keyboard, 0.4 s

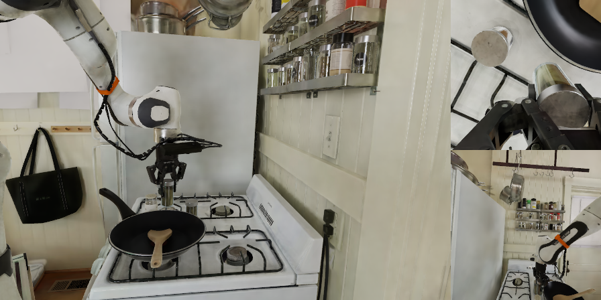R -192 304 866, -1 100 1, -77 0 -63, 44. Camera 438, 1 18 98, 100 -3 0

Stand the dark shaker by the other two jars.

> f32 x39
